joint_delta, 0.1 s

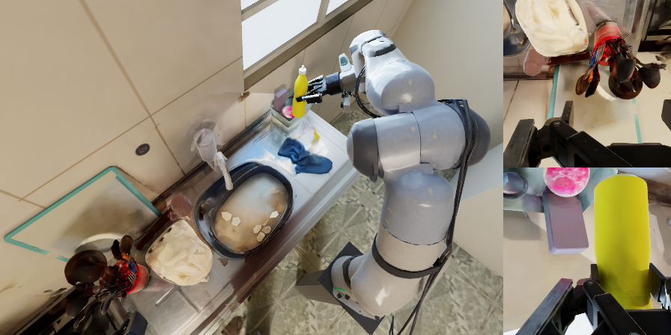R joints -13 29 -39 -105 80 102 -113, 583 -571 268, 66 52 -54, -50 84 19, 51. L joints 4 -63 7 -159 2 126 9, 351 294 442, 49 -1 -87, 2 100 0, 88. Camera 221 41 1007, 32 -31 -90, -69 -72 0

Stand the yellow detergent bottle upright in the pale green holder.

R357666546757529364454476 L500500500500500500500501
